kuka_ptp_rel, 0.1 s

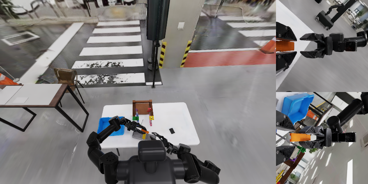R joints 11 -50 36 -99 11 -46 -9, 316 -66 244, 54 83 14, 65 -51 56, 33. L joints -51 47 -70 -89 19 -39 -59, 346 1 265, -30 -85 -43, -64 51 -57, 22. Camera -84 47 1376, 65 1 -76, -2 -100 -3

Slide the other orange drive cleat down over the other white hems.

R: PTP_REL {A1 -0.12, A2 -0.18, A3 -0.07, A4 1.38, A5 -0.06, A6 -1.16, A7 -0.14}
R: GRIP(33.8)
L: GRIP(0.0)
